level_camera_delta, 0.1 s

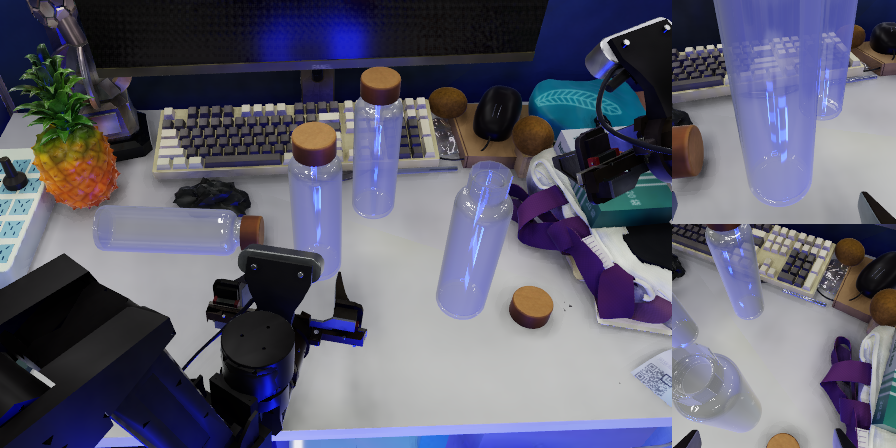R 241 364 441, -39 63 67, 86 1 50, 63. L -42 541 431, 18 15 97, 98 3 -18, 87. Camera 625, 0 72 69, 100 0 0

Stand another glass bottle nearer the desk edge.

R500500500500500500501 L508502529502500499501
